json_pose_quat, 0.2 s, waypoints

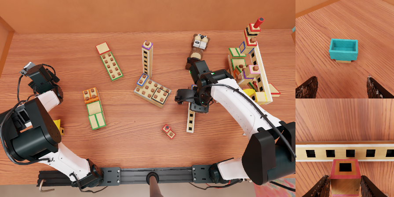R 277 -180 85, -2 -3 -100, 98 -20 -1, 30. L 434 526 80, 57 65 -50, 76 -65 1, 57. Camera 60 34 796, 34 -1 -94, -3 -100 0
{"right": {"position": [0.277, -0.180, 0.085], "rotation": [0.007, 0.775, 0.632, -0.019], "gripper": 0.030}, "left": {"position": [0.434, 0.526, 0.080], "rotation": [0.205, -0.786, -0.365, -0.455], "gripper": 0.057}}

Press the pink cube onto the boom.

{"right": {"position": [0.283, -0.178, 0.090], "rotation": [0.007, 0.777, 0.629, -0.009], "gripper": 0.000}, "left": {"rotation": [0.204, -0.786, -0.365, -0.455], "gripper": 0.058}}
